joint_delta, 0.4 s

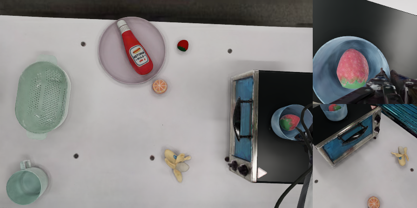R joints -25 15 -23 -108 9 121 23, 426 -439 265, 0 0 -100, -97 -26 0, 4. Camera 499 29 1055, 4 -3 -100, 2 -100 3

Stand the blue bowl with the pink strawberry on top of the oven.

R501506501505503499506496
